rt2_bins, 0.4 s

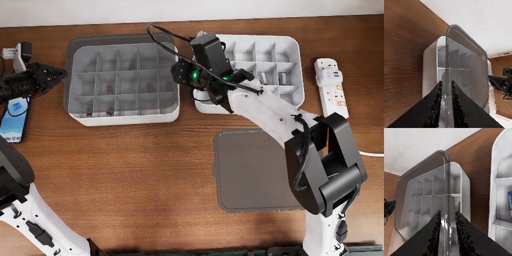R 494 55 119, 56 54 -63, 5 -78 -62, 21. L 498 373 117, 57 -61 -55, -5 -69 72, 17. Camera 66 24 793, 36 0 -93, -4 -100 -1

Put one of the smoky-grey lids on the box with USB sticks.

0 127 127 125 128 126 128 201 128 128 122 129 126 128 213
